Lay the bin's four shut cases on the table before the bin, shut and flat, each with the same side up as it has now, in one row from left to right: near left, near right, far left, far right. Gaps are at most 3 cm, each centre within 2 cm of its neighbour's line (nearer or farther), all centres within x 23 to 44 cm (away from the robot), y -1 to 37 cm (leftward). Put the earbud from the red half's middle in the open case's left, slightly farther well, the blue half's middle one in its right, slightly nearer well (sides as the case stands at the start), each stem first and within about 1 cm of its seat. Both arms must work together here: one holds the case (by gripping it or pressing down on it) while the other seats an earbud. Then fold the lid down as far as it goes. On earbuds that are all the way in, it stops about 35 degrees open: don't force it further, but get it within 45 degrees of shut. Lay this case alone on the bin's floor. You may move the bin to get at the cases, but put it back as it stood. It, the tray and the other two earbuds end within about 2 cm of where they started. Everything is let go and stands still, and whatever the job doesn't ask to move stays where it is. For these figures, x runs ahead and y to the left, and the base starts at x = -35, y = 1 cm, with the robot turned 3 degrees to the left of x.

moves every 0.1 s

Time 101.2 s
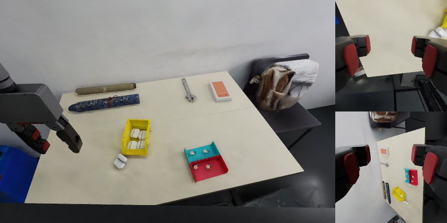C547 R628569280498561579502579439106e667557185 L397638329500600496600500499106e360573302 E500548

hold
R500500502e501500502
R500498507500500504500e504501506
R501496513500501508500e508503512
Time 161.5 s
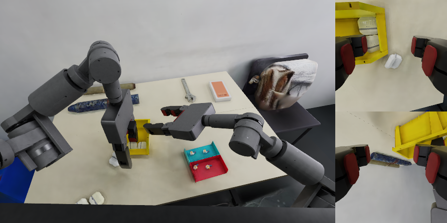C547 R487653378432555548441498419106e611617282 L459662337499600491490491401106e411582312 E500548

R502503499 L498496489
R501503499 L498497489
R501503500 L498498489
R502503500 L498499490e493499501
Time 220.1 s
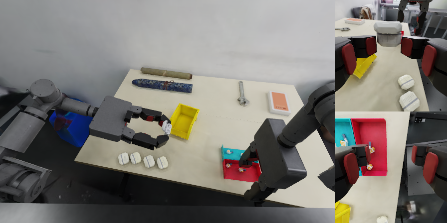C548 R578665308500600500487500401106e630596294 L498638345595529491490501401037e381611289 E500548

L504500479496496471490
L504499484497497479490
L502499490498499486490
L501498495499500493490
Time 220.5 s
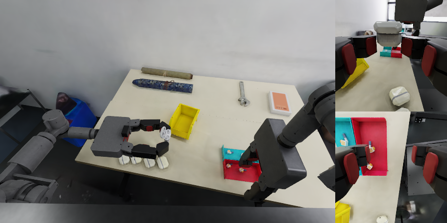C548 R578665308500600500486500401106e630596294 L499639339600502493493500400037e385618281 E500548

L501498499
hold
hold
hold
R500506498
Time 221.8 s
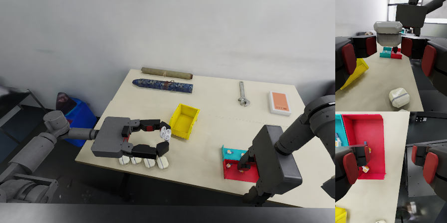C548 R578670307500600501486501401106e631599291 L499639339600501493493499400037e386618281 E500548

R499500491
R499500491
R499501492
R500498500
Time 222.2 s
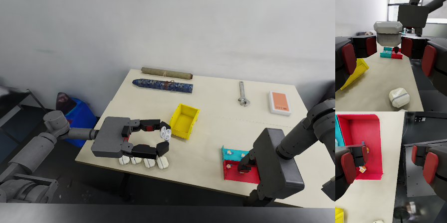C548 R577670304500600501486501401106e631600290 L499639339600501493493499400037e386618281 E500548

R501494506
R502494513
R502495518
R501498511
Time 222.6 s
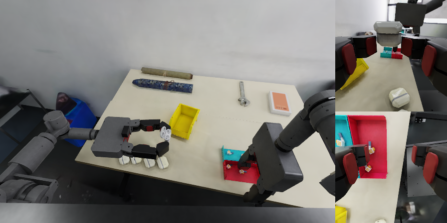C548 R578668308500600500487500401106e631598292 L499639339600501493493499400037e386618281 E500548

R500499504
hold
hold
R500500494
R499500489
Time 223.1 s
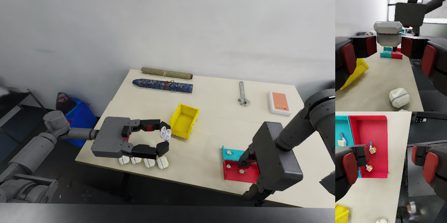C548 R578668308500600500487500401106e631598292 L499639339600501493493499400037e386618281 E500548

R499503491
R499506495
R500505498
R500503500
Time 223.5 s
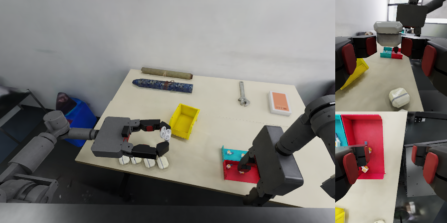C548 R578670306500600500487500401106e631599291 L499639339600501493493499400037e386618281 E500548

R500501498
R499500495
R499500492
R499500491
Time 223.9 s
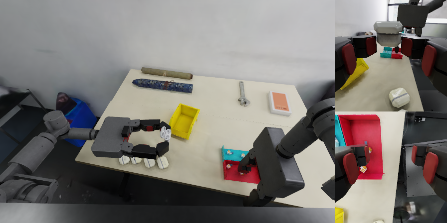C548 R578670304500600501486501401106e631600290 L499639339600501493493499400037e386618281 E500548

R499500492
R499500493
R500498497
R500496502e503492504
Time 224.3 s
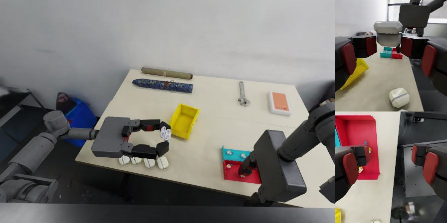C548 R577669302500600500487500401106e630601290 L499639339600501493493499400037e386618281 E500548

R501496509e506488506
R503497515
R503498515
R502498513
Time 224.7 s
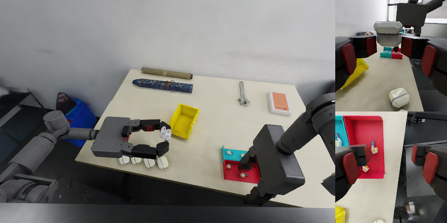C548 R578668306500600500487500401106e631597292 L499639339600501493493499400037e386618281 E500548

R500499508
R500500503
hold
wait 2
R500504498
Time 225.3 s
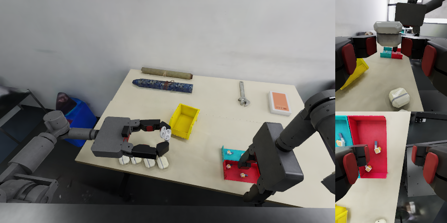C548 R578668308500600500487500401106e631597292 L499639339600501493493499400037e386618281 E500548

R500508496
R501508497
R501507499
R500504496
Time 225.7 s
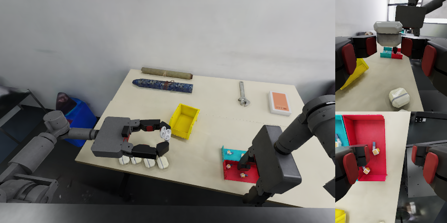C548 R578671307500600500487500401106e632599290 L499639339600501493493499400037e386618281 E500548

R499502493
R499501490
R499500488
R499500489
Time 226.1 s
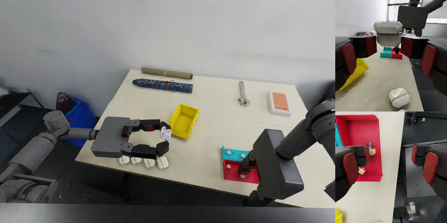C548 R578671303500600500486500401106e632600290 L499639339600501493493499400037e386618281 E500548

R498500491
R500500499500497500500
R502500506500493500500
R504501509500484500500
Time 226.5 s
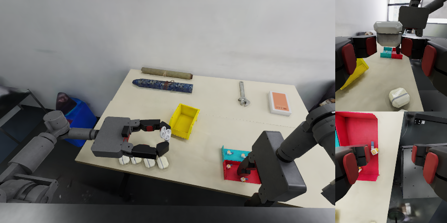C548 R578672303500600500496500400106e631601289 L499639339600501493493499400037e386618281 E500548

R505502509500477500500e512490501
R505502508500478500500e510492501
R504502507500481500500
R502501503500490500500
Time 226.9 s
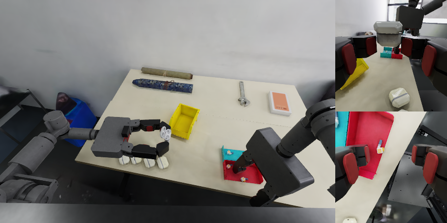C548 R580672306499600500525500403106e634599289 L499639339600501493493499400037e386618281 E500548

hold
hold
hold
R501500500500497500500
R501500500500494500500
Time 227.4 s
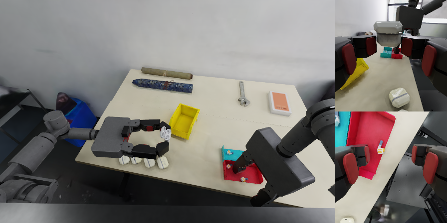C548 R580672306500600500528500404106e635599289 L499639339600501493493499400037e386618281 E500548

R501501500500494500500
R501501500500494500500
R500501501500496500495
R499501502500499500495e495505499
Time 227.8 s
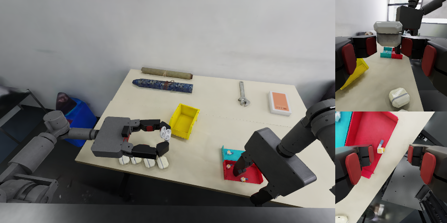C548 R580673306500600500535500406098e635599289 L499639339600501493493499400037e386618281 E500548

R499501503500500500489e493505500
R498501504500500500489
R498501505500500500489
R498501506500500500489
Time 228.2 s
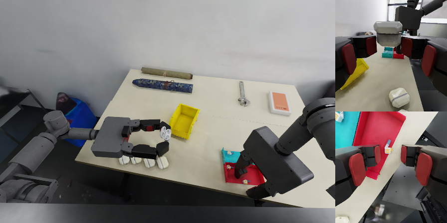C548 R580673308500600500535500406069e634600289 L499639339600501493493499400037e386618281 E500548

R498501506500500500489
R497502506500500500489
R497502507500500500489
R498503506500500500489
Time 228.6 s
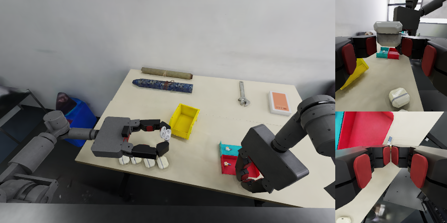C548 R579674311500600500535500406029e633599289 L499639339600501493493499400037e386618281 E500548

R499503504500500500495e494505499
R499503504500500500489e494506499
R499503502500500500495
R499502501500500500495
